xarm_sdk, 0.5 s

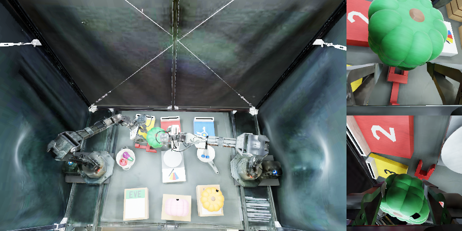R 163 38 142, 28 57 -77, -94 1 -34, 65. L 167 161 142, -23 -70 -68, -94 -4 35, 65. Camera -227 4 1244, 44 0 -90, 1 -100 1
right.set_servo_cartesian([163.3, 37.8, 141.9, -156.1, 32.8, -77.1])
right.set_gripper_position(850)
left.set_servo_cartesian([167.3, 160.8, 141.6, 152.8, -40.0, -69.5])
left.set_gripper_position(850)

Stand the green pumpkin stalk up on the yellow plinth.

right.set_servo_cartesian([195.6, 102.0, 149.6, -155.6, 36.3, -75.9])
left.set_servo_cartesian([206.3, 197.7, 134.5, 151.7, -41.1, -69.1])
left.set_gripper_position(843)
